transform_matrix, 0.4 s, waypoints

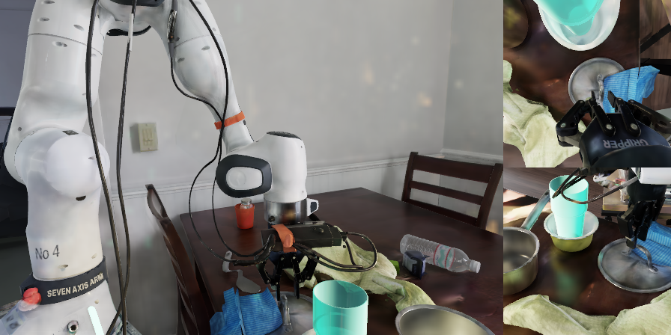R 341 -232 69, -1 -2 -100, -77 64 -1, 37. Camera -139 -618 475, 69 69 -20, 70 -71 -4
matrix: -0.640 -0.768 -0.010 0.341 -0.768 0.641 -0.020 -0.232 0.022 -0.005 -1.000 0.069; gripper: 0.037

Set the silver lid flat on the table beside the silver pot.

matrix: -0.657 -0.754 -0.008 0.340 -0.754 0.657 -0.005 -0.224 0.009 0.002 -1.000 0.144
